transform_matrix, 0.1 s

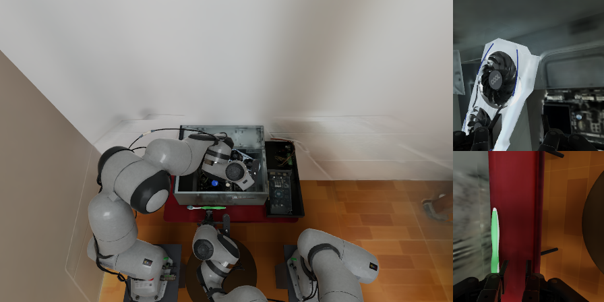R 188 93 32, 49 0 -87, -87 0 -49, 24. L 428 -49 69, 43 -11 -90, -89 14 -44, 52. Camera -89 17 1222, 48 0 -88, 0 -100 0
right matrix: -0.002 -0.870 0.492 0.188 -1.000 -0.001 -0.005 0.093 0.004 -0.492 -0.870 0.032; gripper: 0.024
left matrix: -0.171 -0.889 0.426 0.428 -0.985 0.138 -0.106 -0.049 0.035 -0.437 -0.899 0.069; gripper: 0.052

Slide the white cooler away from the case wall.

right matrix: 0.001 -0.869 0.494 0.188 -1.000 -0.003 -0.004 0.093 0.005 -0.494 -0.869 0.032; gripper: 0.023
left matrix: -0.170 -0.896 0.409 0.419 -0.985 0.140 -0.101 -0.048 0.033 -0.420 -0.907 0.060; gripper: 0.054
